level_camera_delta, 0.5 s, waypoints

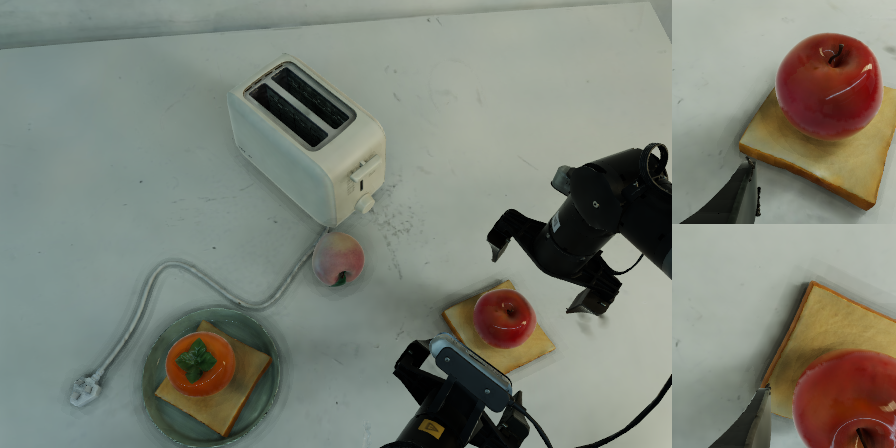R 252 642 251, 0 100 -1, 76 -1 -64, 99. L 164 655 137, 52 57 63, 77 -1 -64, 99. Camera 767, 0 89 45, 100 0 0

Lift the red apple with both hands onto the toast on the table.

R500496498500500500501 L496497499501499500501
